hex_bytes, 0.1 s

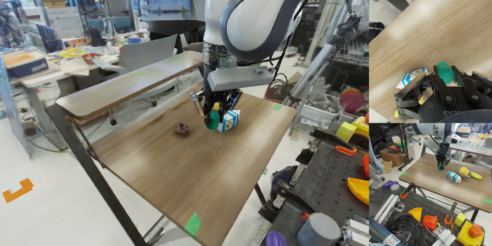R 85 320 464, -2 100 3, -95 -1 -30, 37. Camera 401, 0 58 81, 100 -1 0

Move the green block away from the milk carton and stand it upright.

7EA8BA823800800800FF8
